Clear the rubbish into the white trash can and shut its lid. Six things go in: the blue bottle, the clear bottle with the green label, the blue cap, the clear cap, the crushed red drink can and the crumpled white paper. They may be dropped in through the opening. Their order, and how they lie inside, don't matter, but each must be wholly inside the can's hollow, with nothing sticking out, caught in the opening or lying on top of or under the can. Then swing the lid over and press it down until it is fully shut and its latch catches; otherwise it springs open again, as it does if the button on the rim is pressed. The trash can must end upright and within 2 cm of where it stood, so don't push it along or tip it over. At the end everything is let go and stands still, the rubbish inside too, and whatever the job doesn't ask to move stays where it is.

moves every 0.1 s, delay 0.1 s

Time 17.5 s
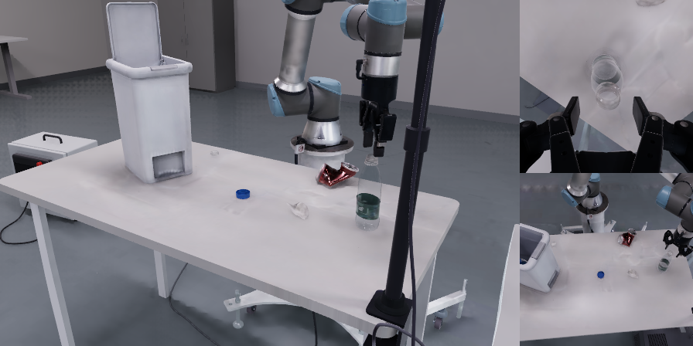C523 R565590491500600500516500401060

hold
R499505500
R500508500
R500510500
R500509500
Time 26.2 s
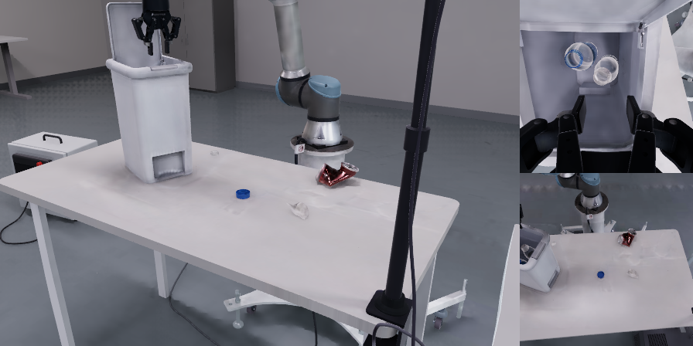C523 R428549590497600504417500444052

R500501500500500500527
R500501500500500500515
hold
hold
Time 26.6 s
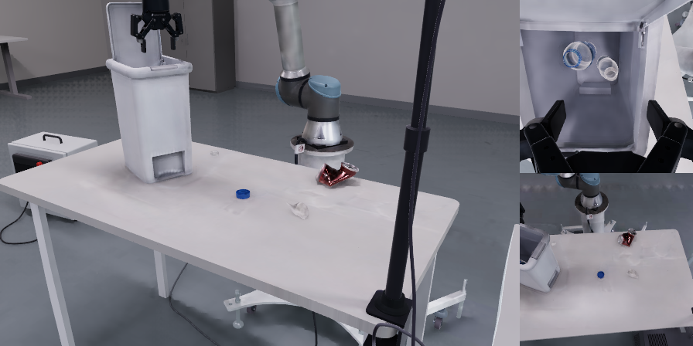C523 R428549590497600504417500444086

hold
hold
R513499493500497500500
R545499477500492499500
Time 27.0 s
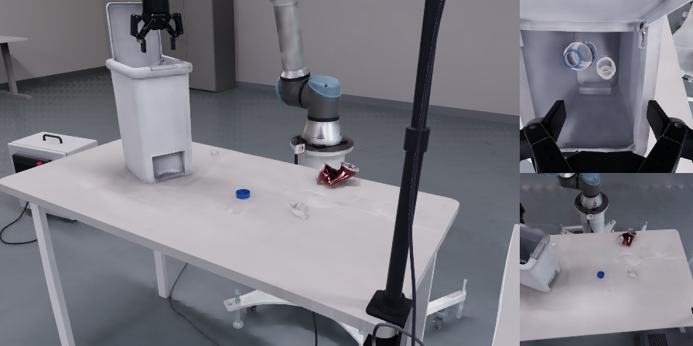C523 R428549589497600504417500444086

R587501462500484499500
R618505460499479499500
R625511471499477500500
R609514485499480500500
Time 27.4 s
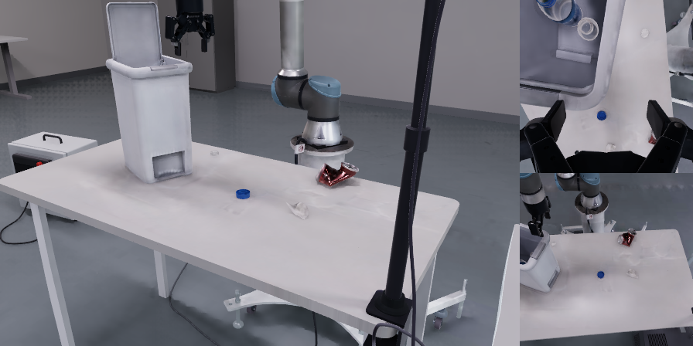C523 R459550577497600504430500429086

R573512495499486500500
R533506499500494499500
R508502499
hold
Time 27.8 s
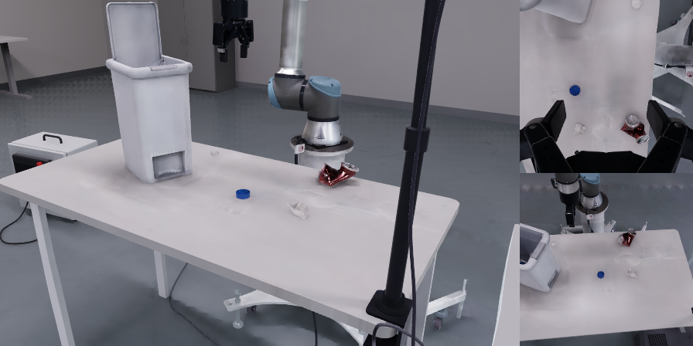C523 R483554575497600502442500419086

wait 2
R504505495500498500500
R518519481500494500500
R539540463499487500500
R562560450499481499500
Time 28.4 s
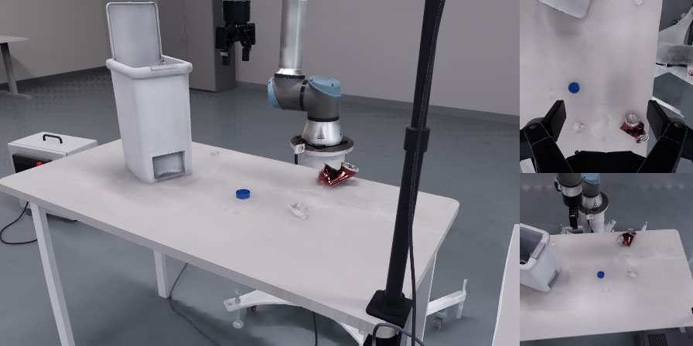C523 R486558571497600502445500416086

R583574447500476499500
R601583454500473499500
R612588467500471499500
R615588486500470499500
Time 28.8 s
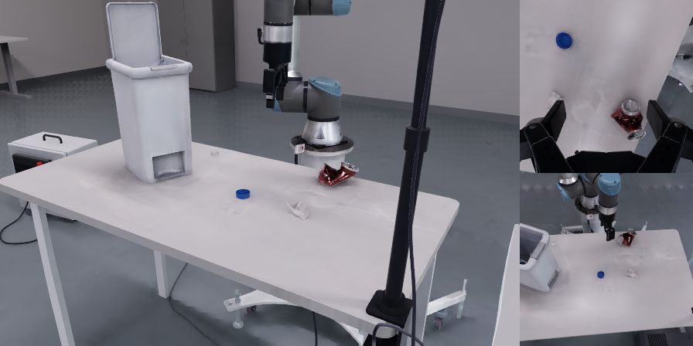C523 R517584553498600500473500404086

R609582503500471499500
R597573518500473499500
R579560525500477499500
R558545525501482499500
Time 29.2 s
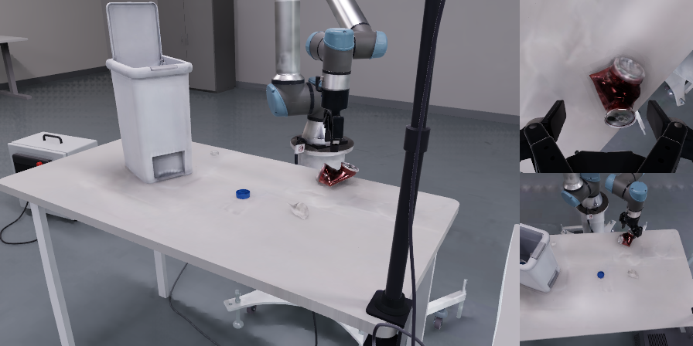C523 R555613553499600500508500400086

R534527518501489499500
R515512509500495500500
R504503503
hold
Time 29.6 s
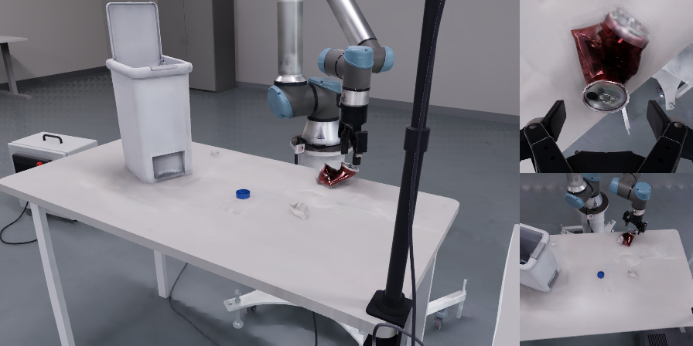C523 R567622559500600500521500402086

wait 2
R500504500
R500508500
R500511500
R500510500
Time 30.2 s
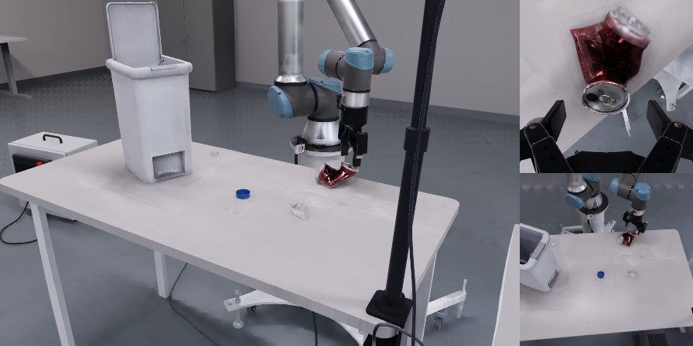C523 R567624559500600500521500402086

R500509500
R500508500
R500507500
R500506500
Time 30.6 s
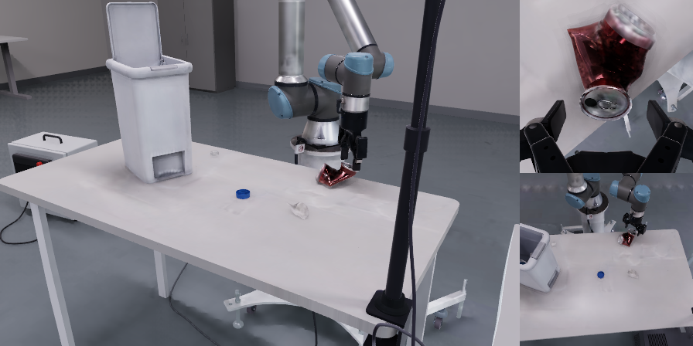C523 R567627559500600500521500402086

R500506500
R500505501
R500505501
R500504500
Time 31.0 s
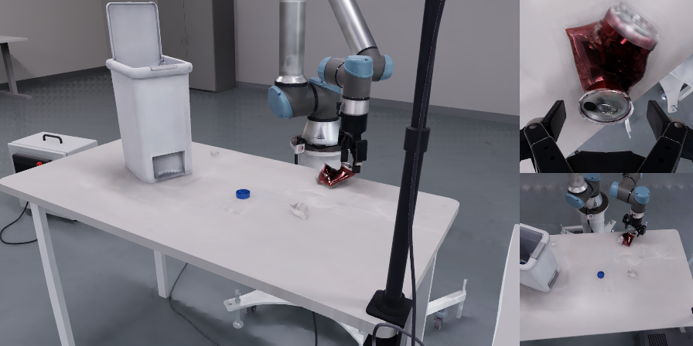C523 R567629559500600500521500402086

R500504500
R500503500500500500460
R500503500500500500460
R500502500501500500460
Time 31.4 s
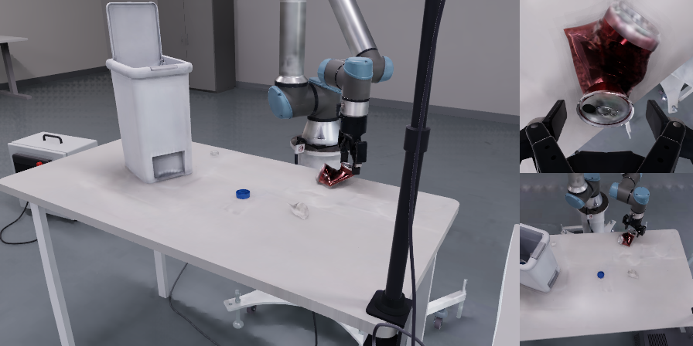C523 R567630559500600500521500402076

R500501500501500500460
R500500500500500500460
R500500500500500500460
R500495500500500500460
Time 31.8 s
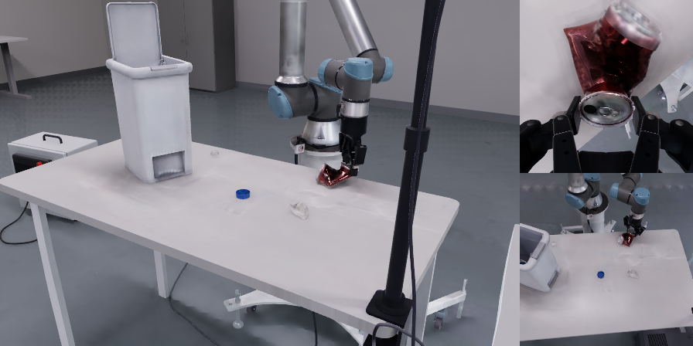C523 R567630559500600500521500402054

R500490501
R500491500
R500496499
hold
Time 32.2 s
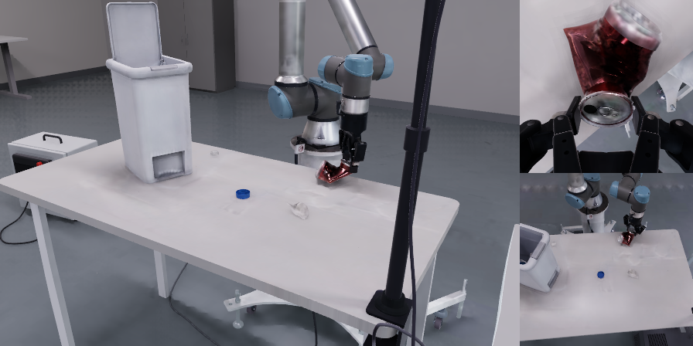C523 R567628559500600500521500402054

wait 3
R497496496500502500490
R489486487500507500490
R474472475500514500490
R458455464500521500490
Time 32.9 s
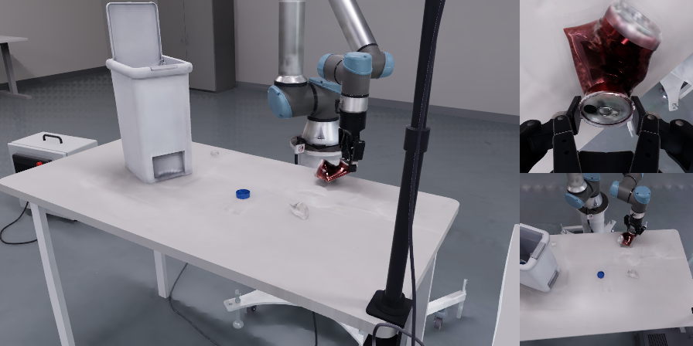C523 R564625556500600500516500401054

R440440460500526500490
R423426462500531500490
R407415471500534500490
R397407485500536500490
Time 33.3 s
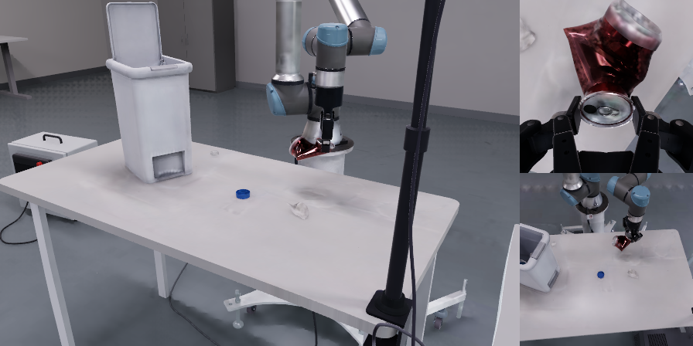C523 R542603543500600500483500402054

R392403503500536500490
R393403521500536500490
R401407536500534500490
R415415545500531500490
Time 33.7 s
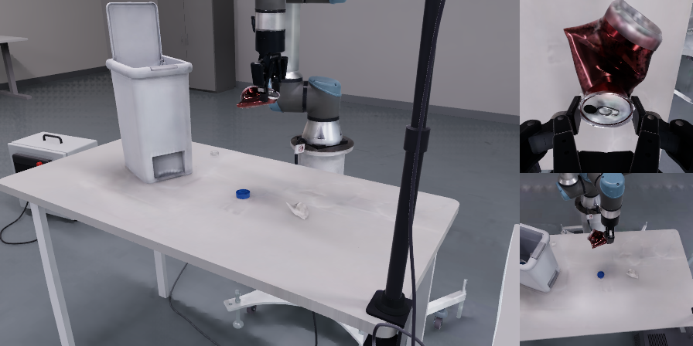C523 R503568545500600500441500419054

R433429547500525500490
R452446541500519500490
R472467528500512500490
R488485513500506500490
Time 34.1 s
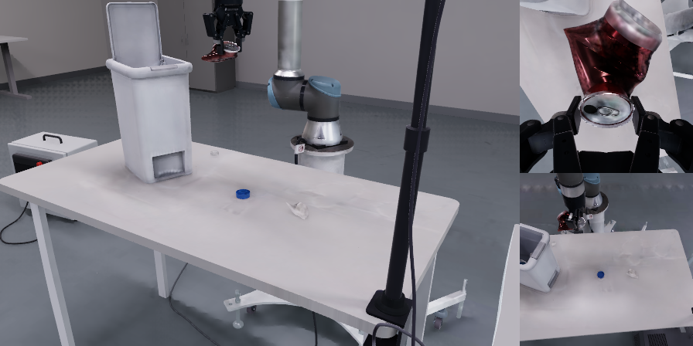C523 R480543561500600500420500440054

R498497504
R500500501
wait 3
R493498499500502500490
R474495497500507500490
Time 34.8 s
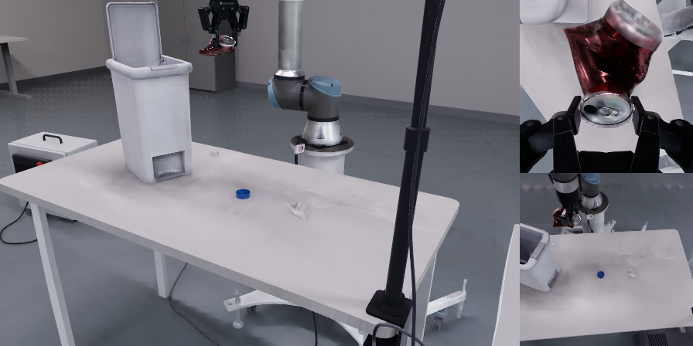C523 R478541563500600500418500443054

R446492495500515500490
R420493497500522500490
R403495504500526500490
R397500513500526500490
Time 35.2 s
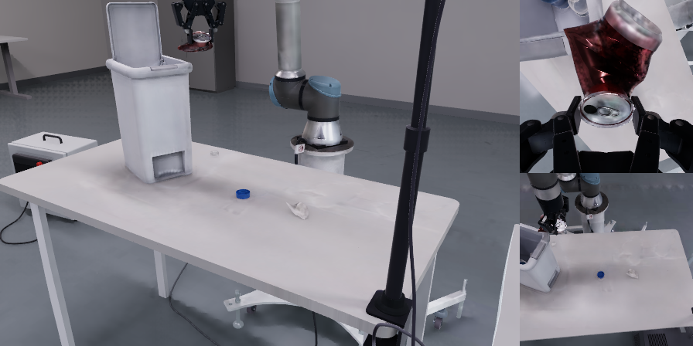C523 R458538562499600500408499460054

R402504521500525499490
R419507523500521499490
R447506519500514499490
R477504509501506500490
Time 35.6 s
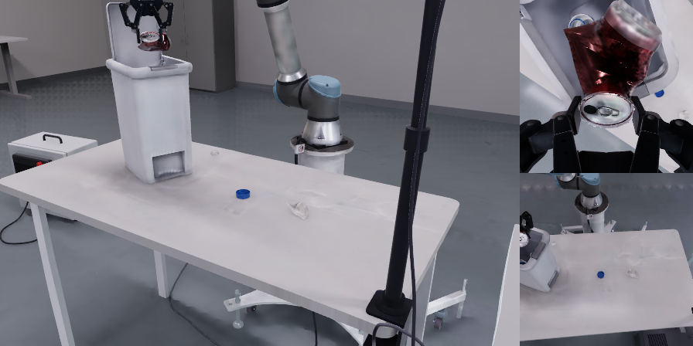C523 R425539569500600500401500488054

R495502503
hold
hold
hold
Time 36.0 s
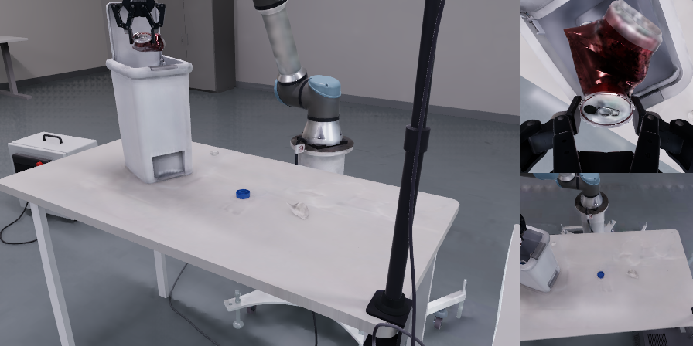C523 R421540571500600500400500492054

R500499499500500500520
R500496499500500500520
R500496499500500500520
R500498500500500500513
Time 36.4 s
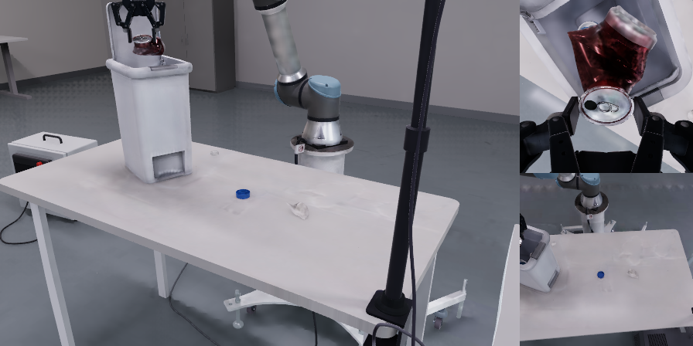C523 R421539571500600500400500492066

hold
hold
hold
hold
